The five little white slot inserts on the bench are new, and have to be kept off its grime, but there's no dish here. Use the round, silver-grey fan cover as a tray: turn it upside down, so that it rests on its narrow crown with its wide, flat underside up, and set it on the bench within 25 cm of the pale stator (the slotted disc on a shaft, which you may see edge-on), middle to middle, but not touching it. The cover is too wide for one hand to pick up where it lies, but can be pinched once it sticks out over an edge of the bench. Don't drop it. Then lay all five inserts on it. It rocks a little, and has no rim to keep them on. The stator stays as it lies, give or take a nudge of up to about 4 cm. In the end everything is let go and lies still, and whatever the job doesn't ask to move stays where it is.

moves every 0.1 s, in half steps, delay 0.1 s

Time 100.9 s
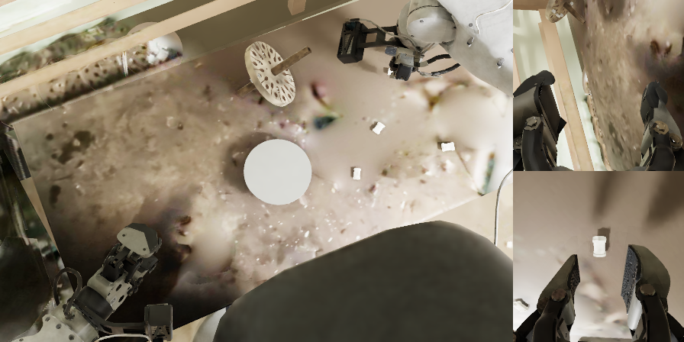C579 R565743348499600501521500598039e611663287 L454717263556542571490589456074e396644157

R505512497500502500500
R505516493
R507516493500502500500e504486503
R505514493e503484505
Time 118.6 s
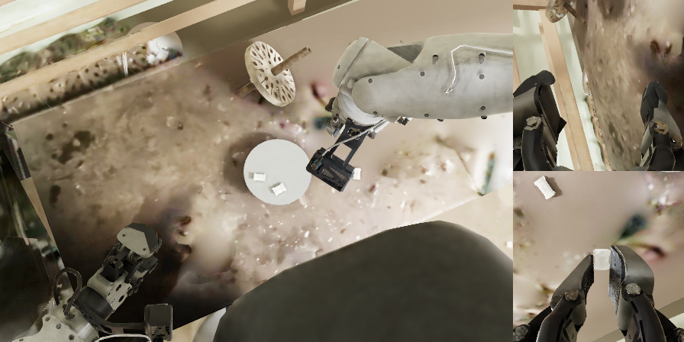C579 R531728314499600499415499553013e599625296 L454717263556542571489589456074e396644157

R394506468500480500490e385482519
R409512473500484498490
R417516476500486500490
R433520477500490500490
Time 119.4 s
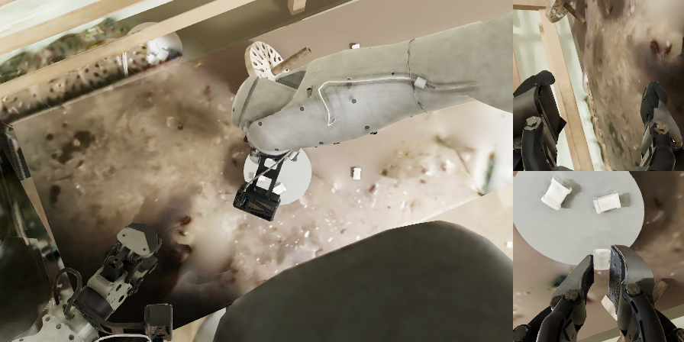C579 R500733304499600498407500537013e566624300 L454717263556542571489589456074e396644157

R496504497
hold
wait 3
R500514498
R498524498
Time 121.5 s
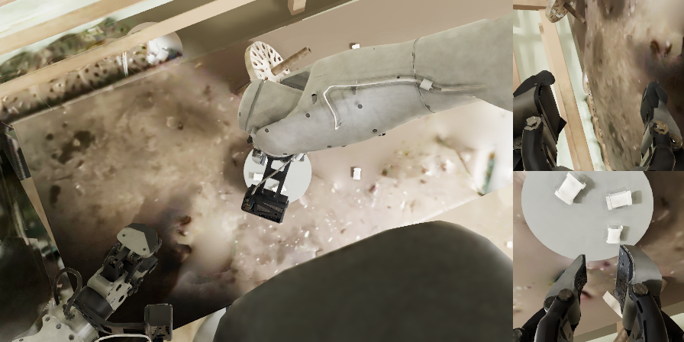C579 R505731303499600499405500531027e569619299 L454717263556542571489589456074e396644157

R626502479500468502506e605470485
R620518480498474498506
R603528483498480500500
R578538486498488500500
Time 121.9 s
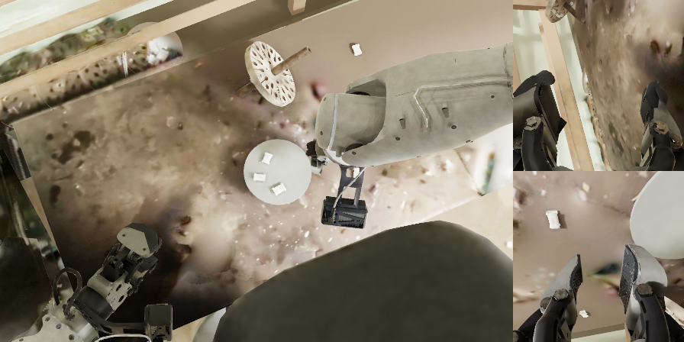C579 R529732300499600499400499509035e588615296 L454717263556542571489589456074e396644157

R561542487498494500500e511496496
R539538489e487492502
R529530495
R513516498
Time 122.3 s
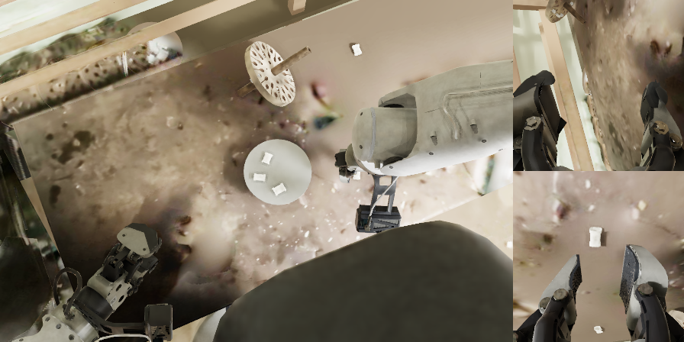C579 R539740298499600499400499504036e593615295 L454717263556542571489589456074e396644157

R504506499
R500502500
hold
R500514498500510500500
R501528496500520500500
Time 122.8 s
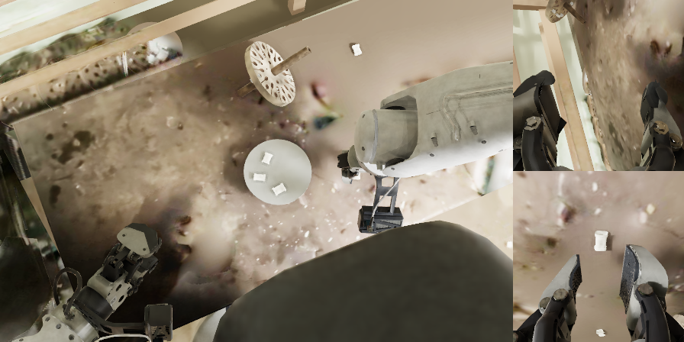C579 R541741298499600499400499506036e592616296 L454717263556542571489589456074e396644157

R501532494498520500500
R501528496498518500500
R500516498500510500464
R498506498500502500464
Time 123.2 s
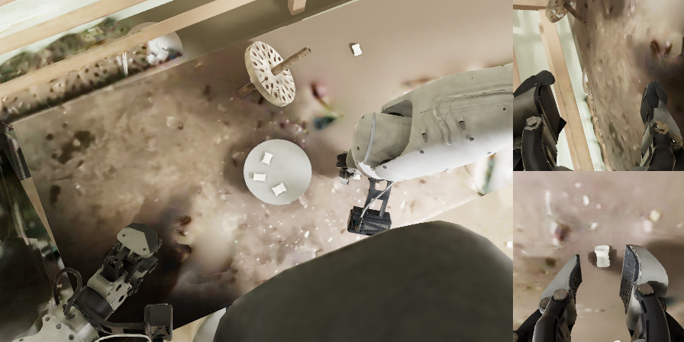C579 R541747298499600499402500519029e592621297 L454717263556542571489589456074e396644157

R498500498500500500478
R498500498500500500490
R498500498500500500490
R498500498498500500490
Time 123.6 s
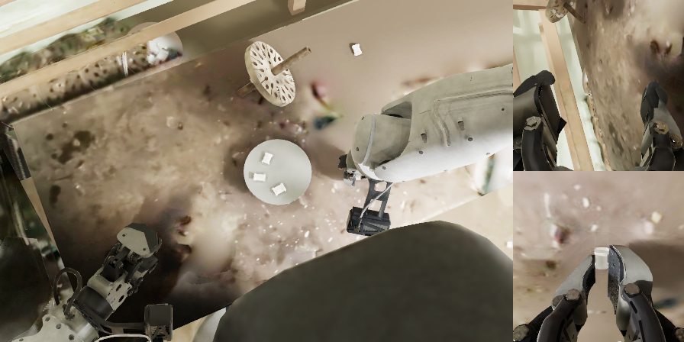C579 R541747298499600499402500519011e592621297 L454717263556542571489589456074e396644157

R498478498
R500456502
R483426503502496502490
R469406502502492502490e495426473
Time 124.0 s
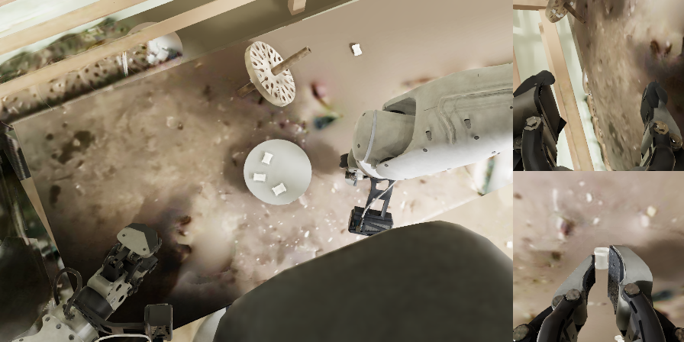C579 R541741297500600498402501519011e592617296 L454717263556542571489589456074e396644157

R433424502502482502490e450436487
R408452503504472501490
R405482498502472500490
R413502496500478500490
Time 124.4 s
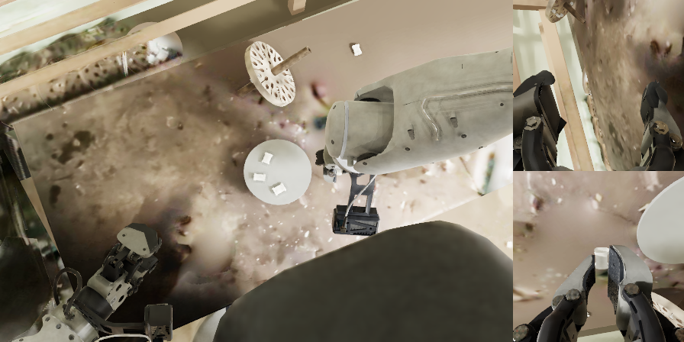C579 R527729296499600498400499505011e583608294 L454717263556542571489589456074e396644157

R432516495500484498490e414502502
R444522496500488500490e421502497
R468522498
R482522501
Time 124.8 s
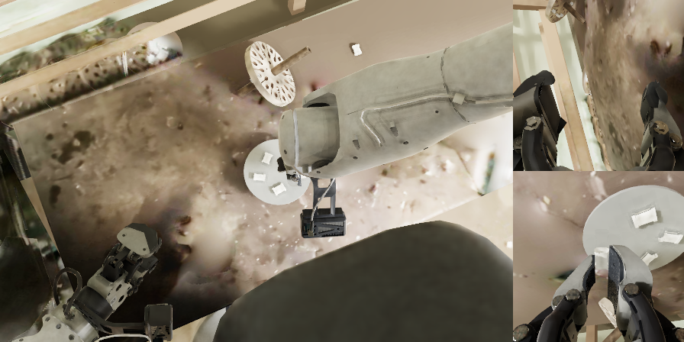C579 R513731295499600498400499494011e568608295 L454717263556542571489589456074e396644157

R490514500
R494504499e485496495
Re489492494
R502498502
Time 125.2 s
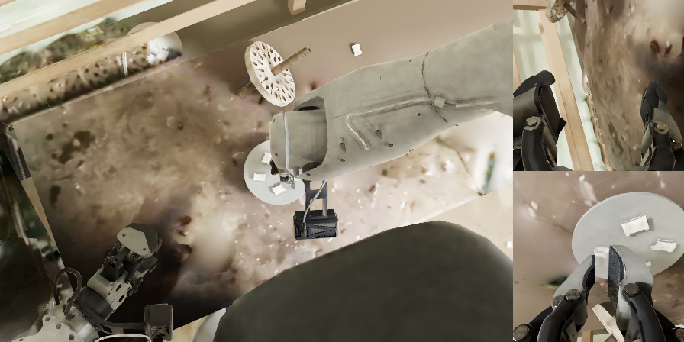C579 R511734295499600498400499494011e565610295 L454717263556542571489589456074e396644157

hold
hold
R501510504
R501522504
R502528500
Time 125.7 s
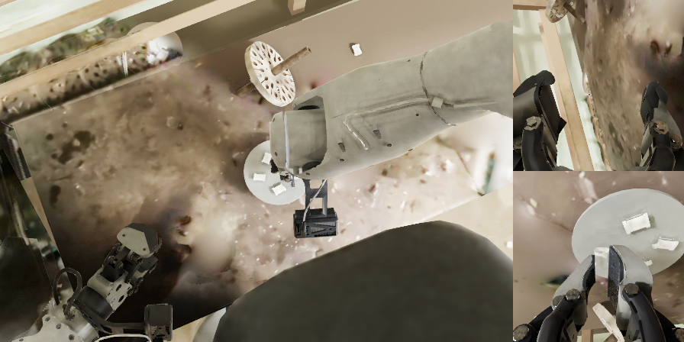C579 R511735295499600498400499494011e564610295 L454717263556542571489589456074e396644157

R502528500
R502516500500500498514e484504499
R502506500500500498513e487498495
R500500500500500500510
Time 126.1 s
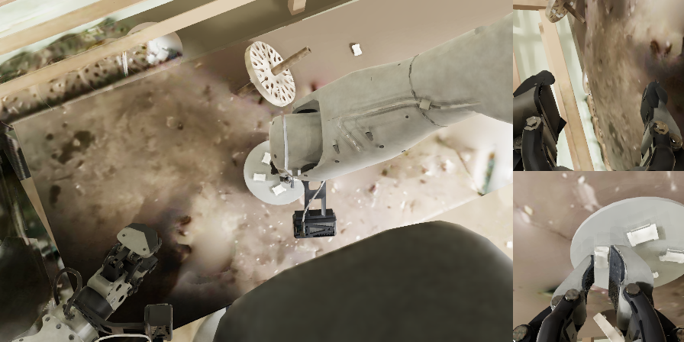C579 R511739295500600498400500494017e562612296 L454717263556542571489589456074e396644157

hold
hold
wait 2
R502474502
R503450507
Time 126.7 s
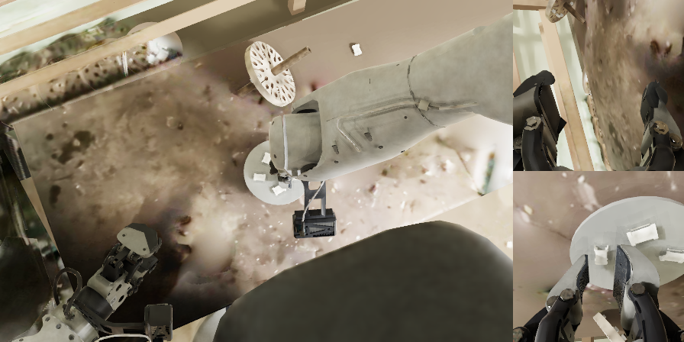C579 R511738295500600498400500494022e562611295 L454717263556542571489589456074e396644157

R521450551502492500500
R540462591502486500500
R557480619502490500507
R556494622502490500507
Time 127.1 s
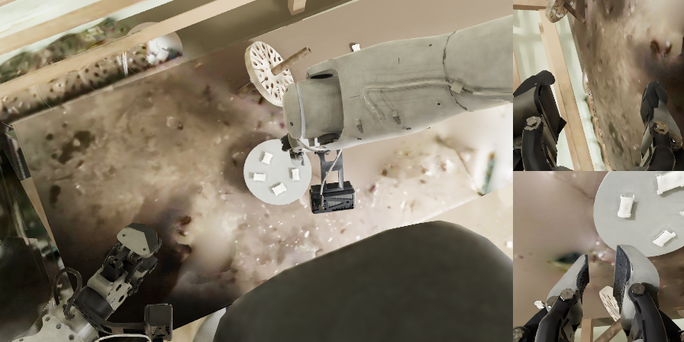C579 R517730307500600498401500486023e569606294 L454717263556542571489589456074e396644157

R562504624502488498508
R561506621502488498505
R563514620502490498506
R561520617502490500500e510548520
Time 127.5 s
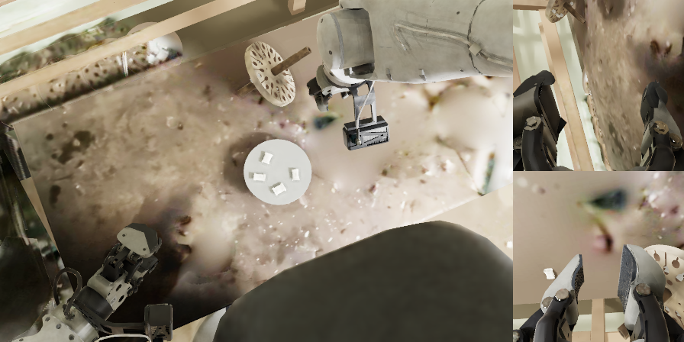C579 R528730331500600498403499476033e572609295 L454717263556542571489589456074e396644157

R558528604500492498500e508560524
R550536593500494498500
R537540572
R532542555500498498500
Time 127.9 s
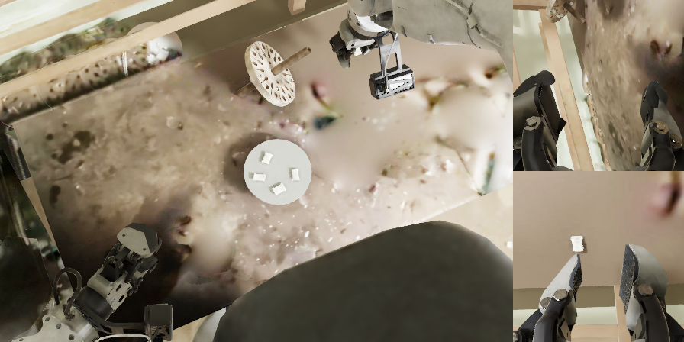C579 R538734352500600499405499470035e573619299 L454717263556542571489589456074e396644157

R522536535
R514530525
R506518511
R502510502
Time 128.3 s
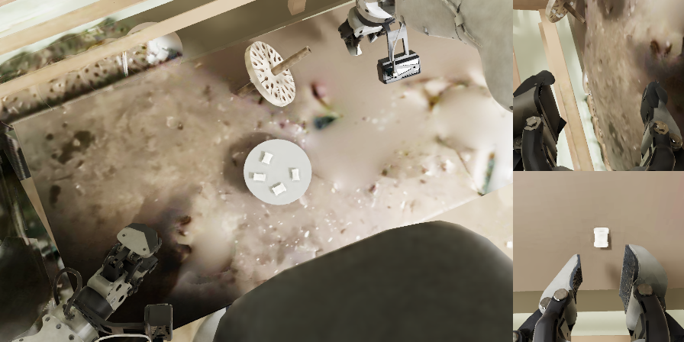C579 R542740359500600499405500469035e571628301 L454717263556542571489589456074e396644157

R498504498
hold
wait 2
R499516496
R501528494500502500500
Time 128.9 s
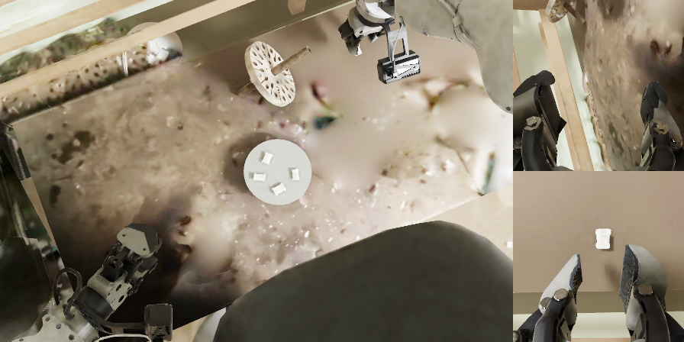C579 R543741359500600499405500469035e571629301 L454717263556542571489589456074e396644157

R501532494
R501528494500504500500
R499516496500502500465
R498504500500500502465
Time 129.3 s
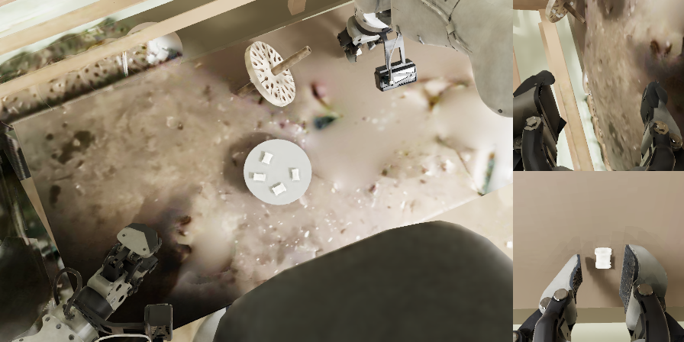C579 R543747358501600499404500470028e571632301 L454717263556542571489589456074e396644157

R498500502500500502478
R500500500500502500488
R500500500500502500488
R500500500500500500488
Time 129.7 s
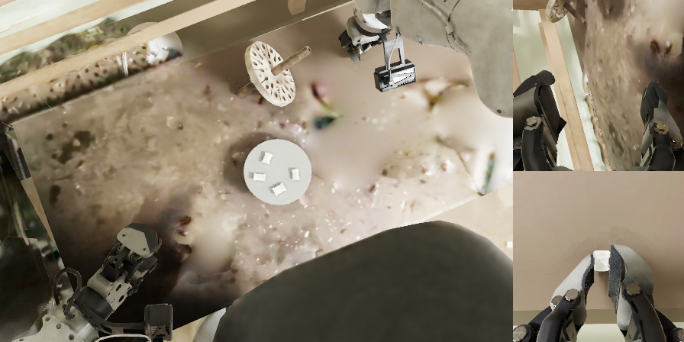C579 R543747358500600499404500470013e571632301 L454717263556542571489589456074e396644157

R500474500
R500450500
R485422481500504500490
R470412456500506500490
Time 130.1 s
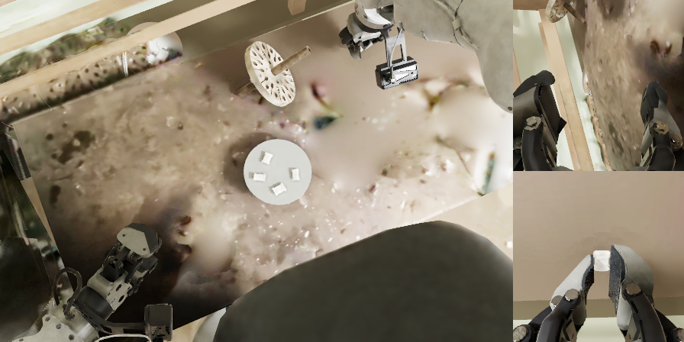C579 R542741357500600498404500471013e572627301 L454717263556542571489589456074e396644157

R447430425502508502490
R434454406502510500490
R429476391498508500490
R426486393500508502490e506478491
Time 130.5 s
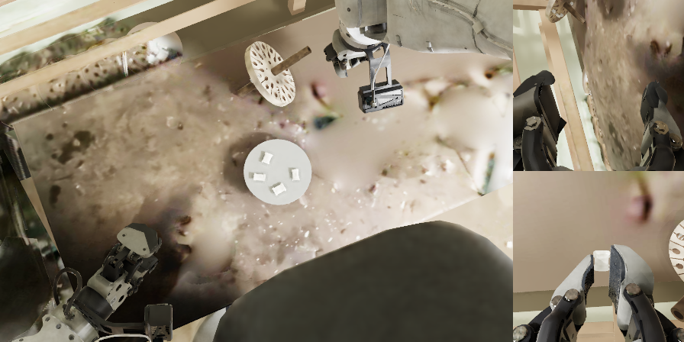C579 R532730341500600499402500479013e574613297 L454717263556542571489589456074e396644157

R431496391500508502490e505494497
R429502391498508502490
R437508403498506500490
R444514410498504500490
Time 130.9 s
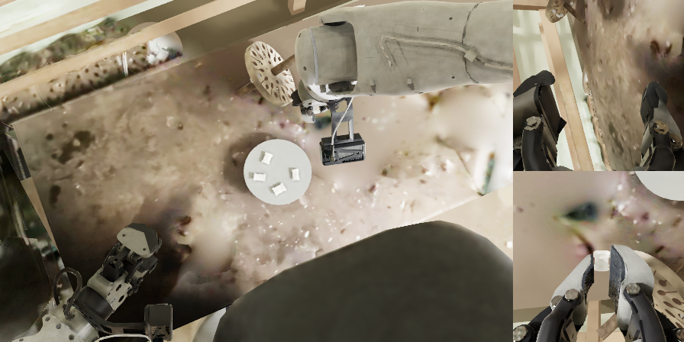C579 R518729321500600499401500486013e573610296 L454717263556542571489589456074e396644157

R457518427
R463520438498500500490e456502496
R476520457e454496494
R487518471
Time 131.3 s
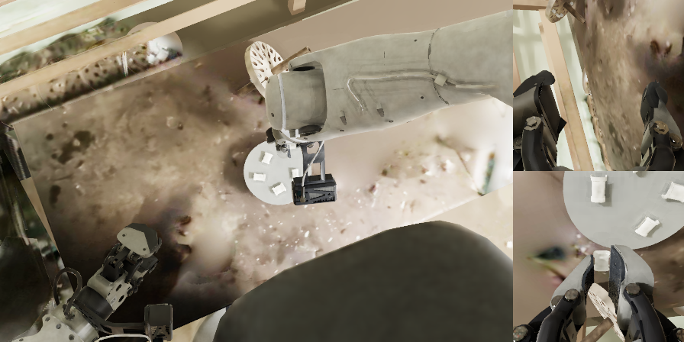C579 R508732307499600498401499489013e567612296 L454717263556542571489589456074e396644157

R496510489
R499504494
hold
hold
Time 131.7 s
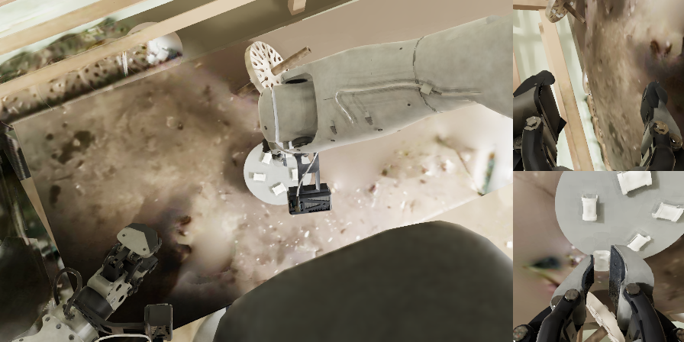C579 R507734304500600498401500489013e563613296 L454717263556542571489589456074e396644157

R500512498
R500524498
R500528498
R502526498e478506498
R502516500500500500514e481498494
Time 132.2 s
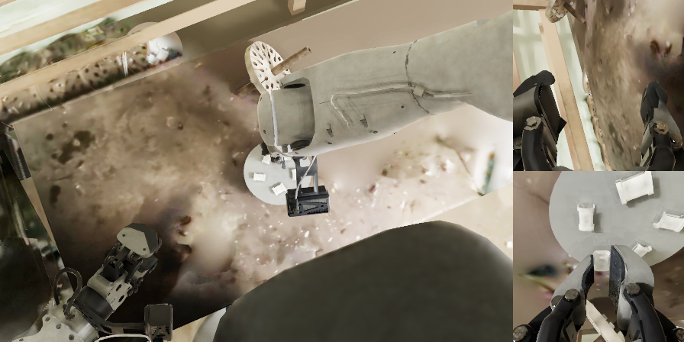C579 R507738304499600498401499489013e562615297 L454717263556542571489589456074e396644157

R506504503502500498513
R503498505502502498510
hold
hold
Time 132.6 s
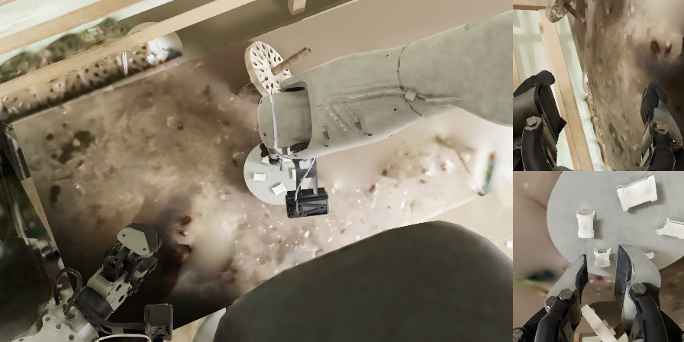C579 R507740304500600498401499489024e560614296 L454717263556542571489589456074e396644157

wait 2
R502476502
R502454502
R526434513500500502508
R553424522500500502508
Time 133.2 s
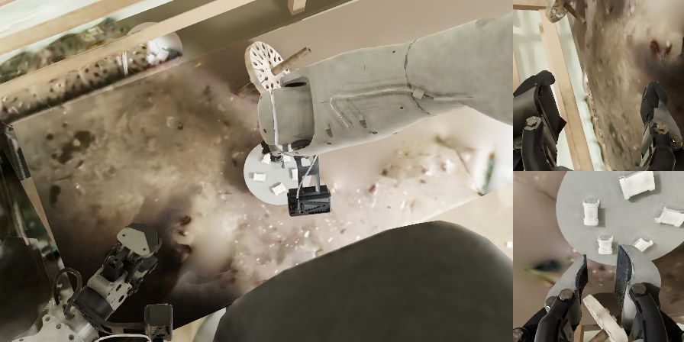C579 R508734304500600498401500489026e563610295 L454717263556542571489589456074e396644157

R580434537502502500516
R592446542502502500512e573446471
R589460537500502500515e562456471
R579466533500502500510
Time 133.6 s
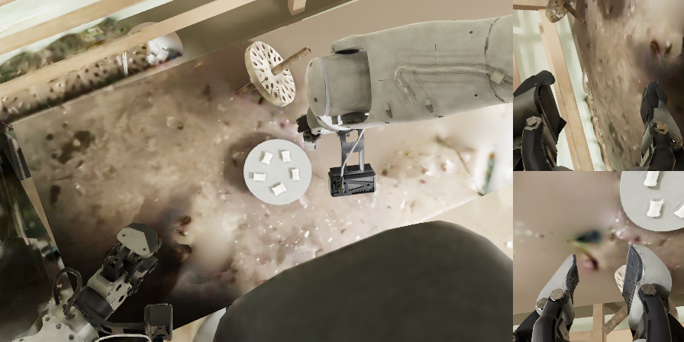C579 R524721311500600498401500488044e576599290 L454717263556542571489589456074e396644157

R564472526500502500511
R555476522500502500507
R538484515500500502507
R528488511
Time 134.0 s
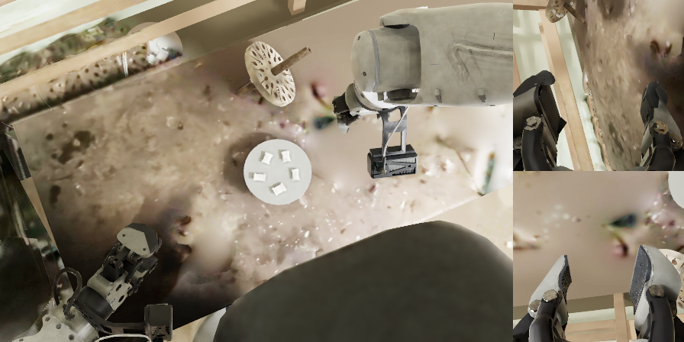C579 R537716316500600498401500488057e585595286 L454717263556542571489589456074e396644157

R515494505
R504498501
hold
hold
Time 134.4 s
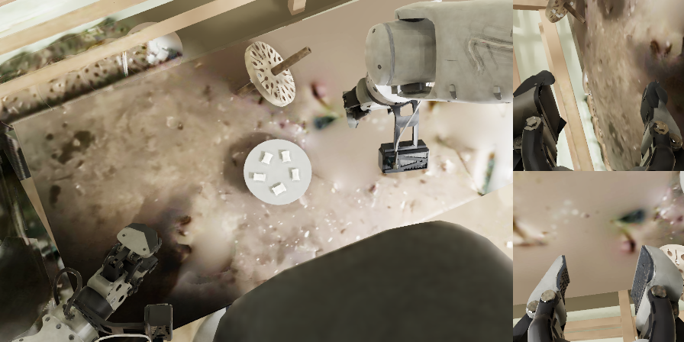C579 R540715317500600498401500489059e587594285 L454717263556542571489589456074e396644157

hold
hold
hold
hold
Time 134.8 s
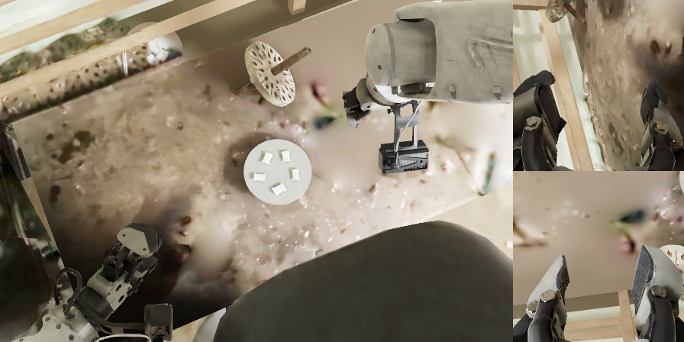C579 R540715317500600498401500489059e587594285 L454717263556542571489589456074e396644157

hold
hold
hold
hold
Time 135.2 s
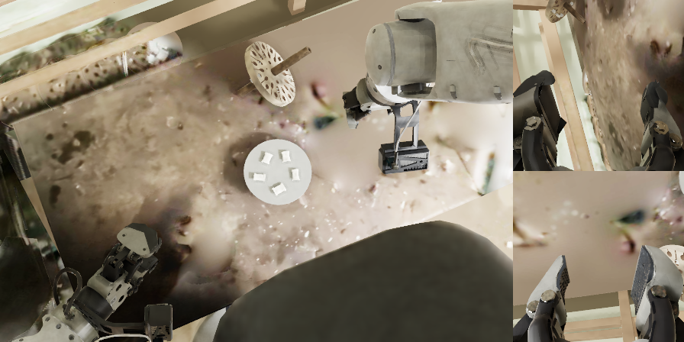C579 R540715317500600498401500489059e587594285 L454717263556542571489589456074e396644157

hold
hold
hold
hold
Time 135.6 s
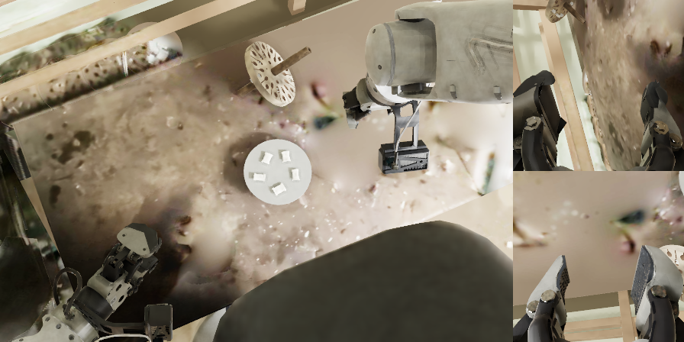C579 R540715317500600498401500489059e587594285 L454717263556542571489589456074e396644157

done
